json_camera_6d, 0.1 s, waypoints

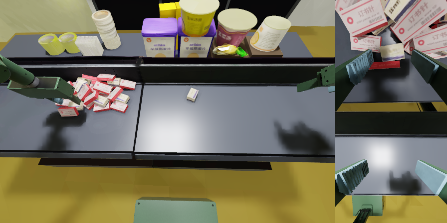R 451 -72 400, 2 11 99, 100 2 -3, 86. L -410 -43 554, 2 31 95, 100 2 -3, 70. Base. Head 14 41. Camera 520, -2 -46 -89
{"right": {"position": [0.451, -0.072, 0.400], "rotation": [0.018, -0.994, 0.106, 1.000, 0.015, -0.025], "gripper": 0.086}, "left": {"position": [-0.410, -0.043, 0.554], "rotation": [0.027, -0.952, 0.306, 0.999, 0.020, -0.026], "gripper": 0.070}, "base": [0.000, 0.000, 0.000], "head": [0.244, 0.712]}

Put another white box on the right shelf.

{"right": {"position": [0.452, -0.072, 0.400], "rotation": [0.028, -0.994, 0.109, 0.999, 0.025, -0.027], "gripper": 0.086}, "left": {"position": [-0.411, -0.042, 0.559], "rotation": [0.021, -0.952, 0.306, 1.000, 0.016, -0.020], "gripper": 0.070}, "base": [0.000, 0.000, 0.000], "head": [0.238, 0.696]}
